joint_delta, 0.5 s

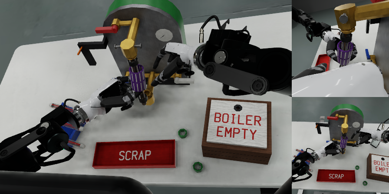R joints 79 -42 1 97 -37 1 -18, 419 -58 181, -16 90 -40, 98 8 -20, 52, tips -42 116 190, -42 184 204, -49 122 151, -69 128 142, -89 134 133. L joints -24 15 -40 -87 47 8 3, 414 -11 131, 18 -97 19, 97 13 -22, 14, tips 37 102 197, 40 153 209, 44 111 154, 66 116 149, 87 119 142. Camera 6 -209 714, 53 25 -81, 13 -97 -22

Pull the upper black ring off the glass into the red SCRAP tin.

R524450505563497510483499t500501500i500499500m500500500 L512491510533510490469486t500500500i500500500
